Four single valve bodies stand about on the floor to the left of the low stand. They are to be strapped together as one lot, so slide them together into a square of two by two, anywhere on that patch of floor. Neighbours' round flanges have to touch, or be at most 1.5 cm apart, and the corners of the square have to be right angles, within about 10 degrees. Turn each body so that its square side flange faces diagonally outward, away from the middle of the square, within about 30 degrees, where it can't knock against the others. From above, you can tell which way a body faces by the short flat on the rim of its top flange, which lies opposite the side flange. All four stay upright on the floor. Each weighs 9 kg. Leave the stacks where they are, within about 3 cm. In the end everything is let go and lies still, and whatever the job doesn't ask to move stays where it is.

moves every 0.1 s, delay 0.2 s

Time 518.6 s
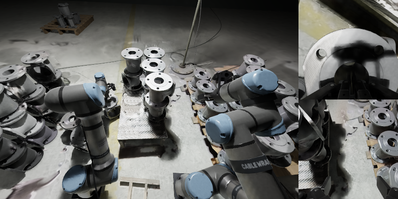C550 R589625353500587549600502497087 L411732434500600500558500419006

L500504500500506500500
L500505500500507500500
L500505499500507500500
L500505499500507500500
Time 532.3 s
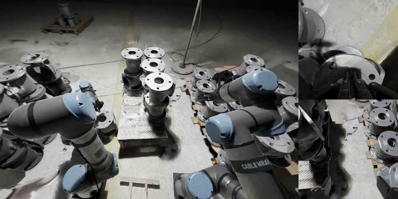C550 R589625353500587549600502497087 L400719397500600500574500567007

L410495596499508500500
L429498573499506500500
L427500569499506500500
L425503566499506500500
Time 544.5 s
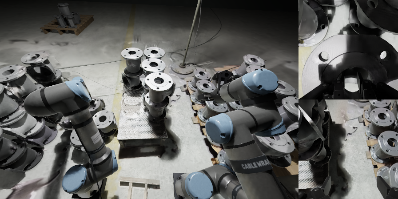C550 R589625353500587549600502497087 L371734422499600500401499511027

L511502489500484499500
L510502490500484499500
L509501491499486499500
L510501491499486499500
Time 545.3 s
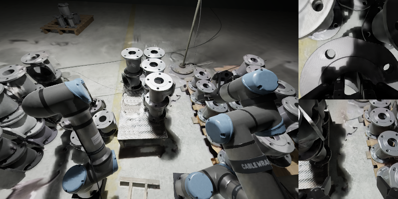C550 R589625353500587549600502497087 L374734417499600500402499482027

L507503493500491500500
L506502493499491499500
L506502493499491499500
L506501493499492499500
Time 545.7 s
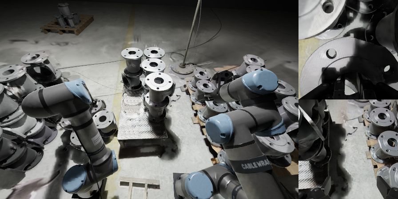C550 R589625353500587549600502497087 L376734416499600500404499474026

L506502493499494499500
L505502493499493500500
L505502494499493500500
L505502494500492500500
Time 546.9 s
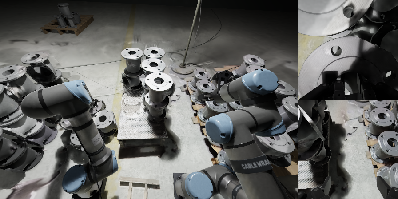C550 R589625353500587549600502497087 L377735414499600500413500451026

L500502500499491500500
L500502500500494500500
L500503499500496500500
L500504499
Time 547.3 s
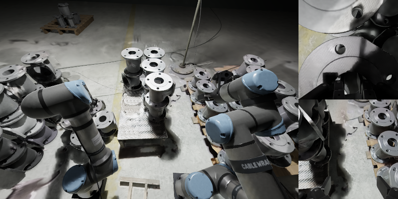C550 R589625353500587549600502497087 L378735414500600500418500443027

L500504499
L500500500
L500500500
hold
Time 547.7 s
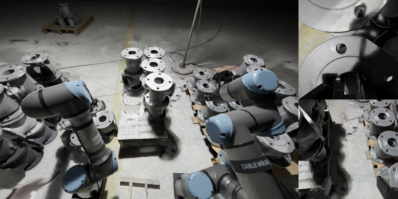C550 R589625353500587549600502497087 L378735414500600500420500441027

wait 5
L497499505
L494498510
L493499511
L495494509500500500479
L496490506500500500479
L498478503500500500479
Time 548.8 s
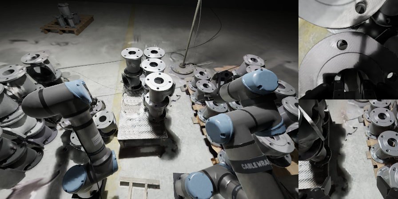C550 R589625353500587549600502497087 L377735416500600500420500440027

L499468501
L499451501500500500490
L499438501
L499428501500500500540
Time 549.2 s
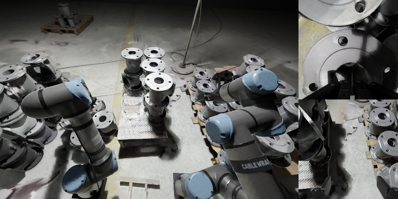C550 R589625353500587549600502497087 L376731417500600500420500440006

L499422500501500500540
L500419500501500500540
L500418500501500500540
L500417500501500500540
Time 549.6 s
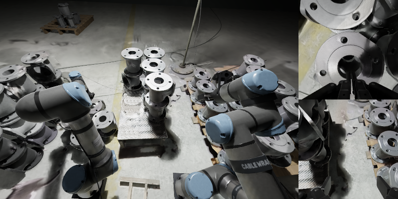C550 R589625353500587549600502497087 L376715417500600499420500440012

L500417500500500500540
L500417500500500500540
L500417500500500500540
L500437499500501500533
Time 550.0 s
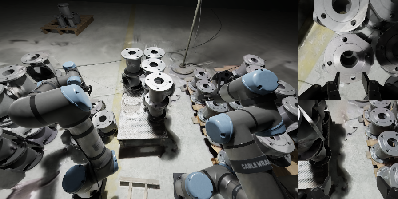C550 R589625353500587549600502497087 L376695417500600500420500440050

L500456499500501500520
L500475499500501500506
L500487500
L500493500
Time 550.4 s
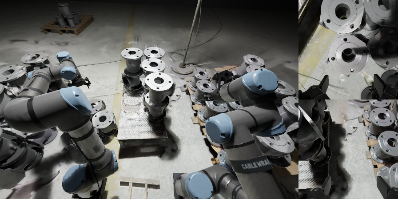C550 R589625353500587549600502497087 L376679417500600500420500441086

L500496500
L500498500
hold
hold
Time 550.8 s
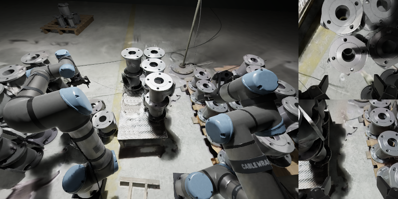C550 R589625353500587549600502497087 L376677417500600499419500441087

hold
hold
hold
hold
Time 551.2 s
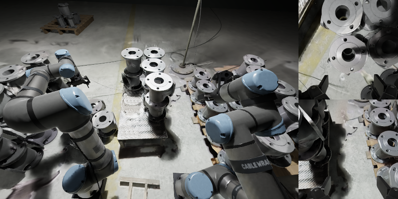C550 R589625353500587549600502497087 L376677417500600500419500441087

hold
hold
hold
hold
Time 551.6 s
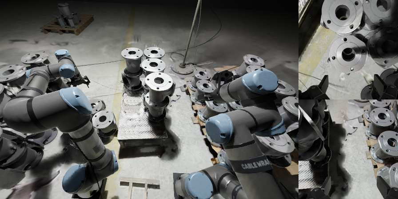C550 R589625353500587549600502497087 L376677417500600500419500441087

hold
hold
hold
hold
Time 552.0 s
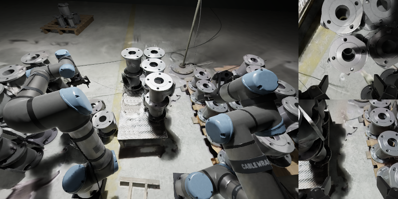C550 R589625353500587549600502497087 L376677417500600500419500441087

done
